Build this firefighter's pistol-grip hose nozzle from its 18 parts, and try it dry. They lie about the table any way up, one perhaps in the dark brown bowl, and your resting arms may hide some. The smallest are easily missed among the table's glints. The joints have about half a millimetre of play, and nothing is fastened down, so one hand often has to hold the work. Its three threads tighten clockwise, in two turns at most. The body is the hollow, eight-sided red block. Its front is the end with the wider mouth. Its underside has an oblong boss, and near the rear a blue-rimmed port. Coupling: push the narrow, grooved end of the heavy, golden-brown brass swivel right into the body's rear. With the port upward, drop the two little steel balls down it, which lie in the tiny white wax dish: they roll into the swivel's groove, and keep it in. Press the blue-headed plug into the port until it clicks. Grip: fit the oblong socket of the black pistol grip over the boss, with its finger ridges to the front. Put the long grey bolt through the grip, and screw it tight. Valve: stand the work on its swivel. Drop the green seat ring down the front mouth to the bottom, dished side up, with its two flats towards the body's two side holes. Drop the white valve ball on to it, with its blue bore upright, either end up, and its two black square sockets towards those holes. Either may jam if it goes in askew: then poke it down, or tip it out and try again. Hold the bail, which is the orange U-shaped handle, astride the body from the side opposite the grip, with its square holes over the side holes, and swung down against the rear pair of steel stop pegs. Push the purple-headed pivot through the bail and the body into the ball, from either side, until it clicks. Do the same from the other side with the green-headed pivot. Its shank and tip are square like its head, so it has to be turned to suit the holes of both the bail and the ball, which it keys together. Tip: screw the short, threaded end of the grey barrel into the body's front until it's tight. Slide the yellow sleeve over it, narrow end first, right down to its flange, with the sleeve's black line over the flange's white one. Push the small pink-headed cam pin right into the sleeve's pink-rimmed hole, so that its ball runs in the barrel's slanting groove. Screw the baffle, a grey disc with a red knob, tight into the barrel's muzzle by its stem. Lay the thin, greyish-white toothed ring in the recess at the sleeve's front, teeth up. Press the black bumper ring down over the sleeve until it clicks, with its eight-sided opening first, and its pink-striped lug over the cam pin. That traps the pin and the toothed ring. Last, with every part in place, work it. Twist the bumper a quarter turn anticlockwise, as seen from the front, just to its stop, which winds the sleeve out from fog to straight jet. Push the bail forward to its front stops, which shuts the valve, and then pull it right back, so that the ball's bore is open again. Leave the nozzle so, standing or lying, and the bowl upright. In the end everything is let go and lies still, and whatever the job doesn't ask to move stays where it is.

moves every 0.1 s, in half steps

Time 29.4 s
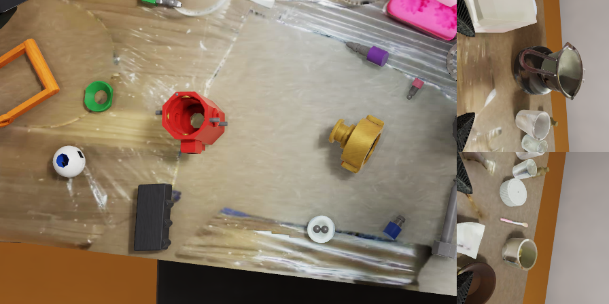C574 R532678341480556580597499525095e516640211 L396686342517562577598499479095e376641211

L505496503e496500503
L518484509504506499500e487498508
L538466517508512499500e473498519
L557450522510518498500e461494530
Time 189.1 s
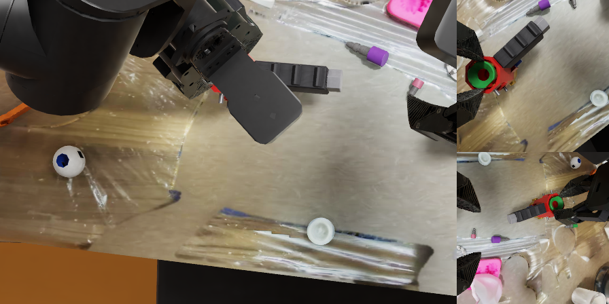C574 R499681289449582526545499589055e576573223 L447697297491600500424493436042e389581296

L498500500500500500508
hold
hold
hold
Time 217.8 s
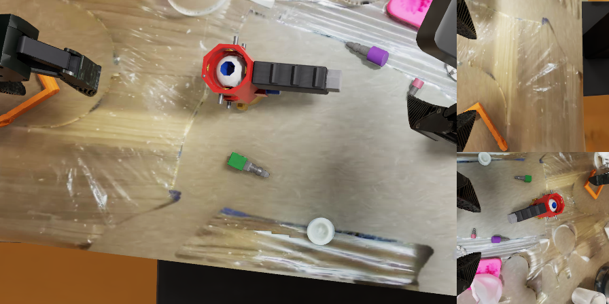C574 R499681289449582526545499589055e576573223 L396706293508598482401511513091e347574285

L478502512506538501500
L477502510506536501500
L478502512507536503500
L477504510507536503500
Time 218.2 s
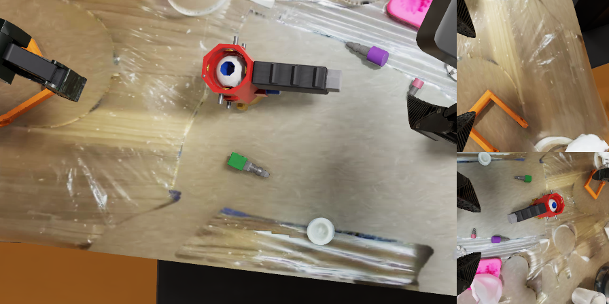C574 R499681289449582526545499589055e576573223 L390707296502599486408508539093e350572287

L479504510507538503500
L477504506507538503500
L479504506507536503500
L477506506507536503500
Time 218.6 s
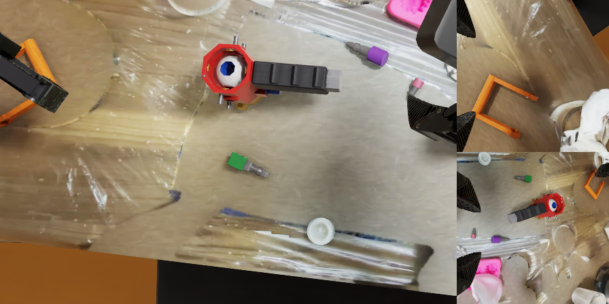C574 R499681289449582526545499589055e576573223 L385708299496600492422502562093e352570288

L475508509505538503500
L473510507505536503500
L473512507505532503500e498502498
L482510503502522502500
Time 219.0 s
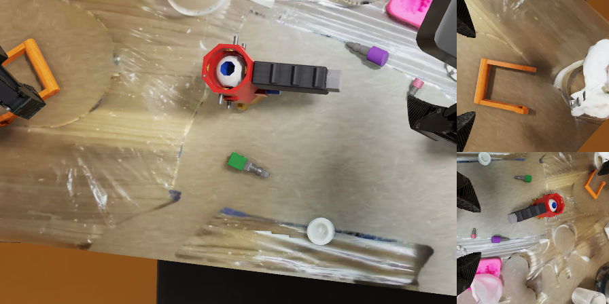C574 R499681289449582526545499589055e576573223 L379710301492600498439497579093e353570288

L489510498500514500500
L489510498502512500500
L491512498502512500500
L491510496500510500500
